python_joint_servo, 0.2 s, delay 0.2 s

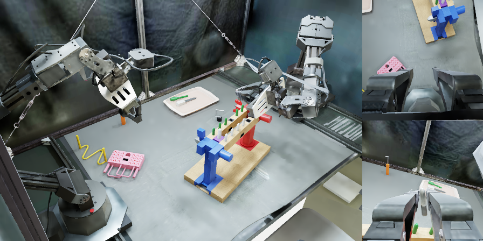R joints 33 28 -13 -71 114 100, -54 -46 265, 98 9 -19, 13 -97 22, 8. L joints -6 -50 28 1 85 -1, -11 295 304, -3 -46 -89, -100 9 -1, 29. Camera -573 586 755, 63 -49 -60, -62 -79 0
right.servo_j([0.581, 0.483, -0.234, -1.236, 1.989, 1.742])
right.gripper.move(0.008)
left.servo_j([-0.101, -0.880, 0.486, 0.010, 1.486, -0.016])
left.gripper.move(0.029)

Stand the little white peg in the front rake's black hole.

right.servo_j([0.690, 0.546, -0.166, -1.331, 2.034, 2.015])
right.gripper.move(0.000)
